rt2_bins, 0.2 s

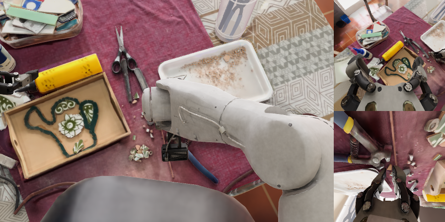R 441 8 12, 13 2 -99, -18 98 0, 16. L 462 355 267, 81 -19 -55, -24 -97 -2, 120. Camera 163 -22 932, 32 3 -95, 10 -99 0

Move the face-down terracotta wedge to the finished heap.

0 128 128 128 128 128 128 253 128 128 128 128 128 128 0
